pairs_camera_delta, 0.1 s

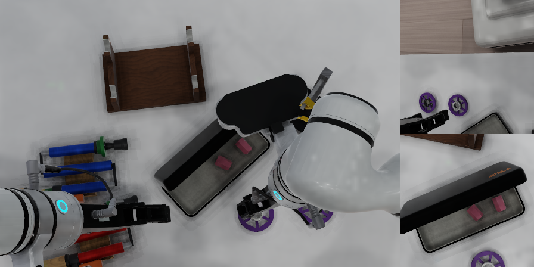R 96 89 838, -5 25 97, 94 -31 13, 62. L -75 99 745, 43 11 89, -89 18 41, 61. Camera 924, 0 -26 -97

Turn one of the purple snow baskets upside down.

R: position x=-7 y=+3 z=+2 rotation rx=-0.3 ry=+1.6 rz=+0.1 | L: position x=-7 y=+4 z=-3 rotation rx=-2.0 ry=-0.1 rz=-1.1 grip=+1
